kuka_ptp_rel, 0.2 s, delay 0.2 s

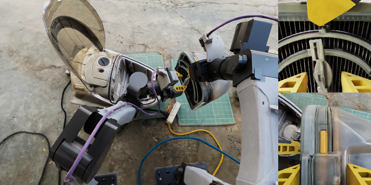R joints -19 84 86 -63 -15 -25, 344 -257 368, 52 9 -85, 16 -99 -1, 48. L joints -36 116 55 61 47 0, 332 -207 298, 13 -99 0, -99 -13 1, 37. Camera 104 -21 823, 36 -4 -93, -11 -99 0

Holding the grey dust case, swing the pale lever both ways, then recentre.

R: GRIP(4.2)
L: PTP_REL {A1 -0.59, A2 0.84, A3 0.84, A4 0.34, A5 -0.75, A6 -0.07}
L: GRIP(35.7)
